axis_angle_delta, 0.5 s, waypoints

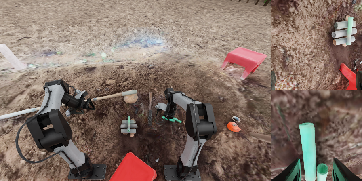R 348 -249 60, 2 -10 -100, 92 -39 6, 41. L 298 302 201, 7 -50 -86, -3 -86 50, 96. Camera -90 8 835, 66 -1 -75, 1 -100 2

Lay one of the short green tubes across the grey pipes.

right position: -0.6 0.4 -2.3; rotation: 0.17 0.98 -0.11 4.3; gripper: 4.1
left position: 0.0 0.0 0.0; rotation: 0.70 -0.72 0.01 0.1; gripper: 9.6
